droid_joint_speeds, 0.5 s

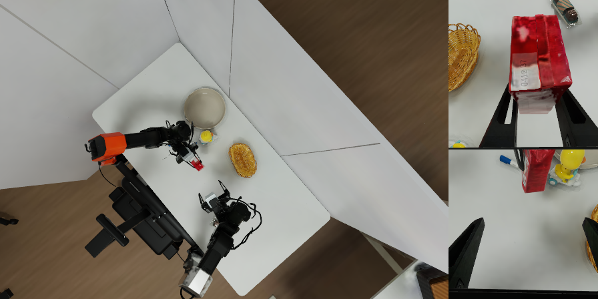R joints 18 104 -95 48 50 -48, 307 -112 224, 12 84 -54, 99 -15 -1, 88. L joints -30 116 -88 16 -54 36, 329 8 176, 0 -90 -43, -100 -1 1, 30. Camera 417 -72 1130, 4 5 -100, 76 -65 0

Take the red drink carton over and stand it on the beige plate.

[0.00, 0.00, 0.00, 0.00, 0.00, 0.00, 0.00, 0.25, -0.05, -0.13, 0.13, 0.06, -0.08, 0.79]
